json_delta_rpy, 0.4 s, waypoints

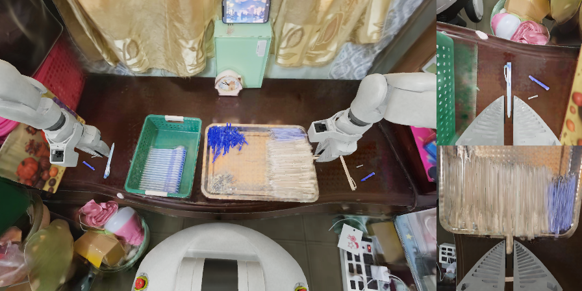R 564 -323 41, 0 0 -100, 100 8 0, 13. L 538 436 46, 10 1 -99, -6 100 0, 15. Camera 241 -4 722, 46 5 -89, 6 -100 -2

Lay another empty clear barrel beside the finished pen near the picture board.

{"right": {"position": {"x": -0.8, "y": 0.5, "z": 29.4}, "rotation": {"roll": 0.2, "pitch": 0.3, "yaw": -0.4}, "grip": 0.08}, "left": {"position": {"x": -0.4, "y": 0.1, "z": -1.0}, "rotation": {"roll": -0.4, "pitch": 0.0, "yaw": 0.1}, "grip": 0.12}}
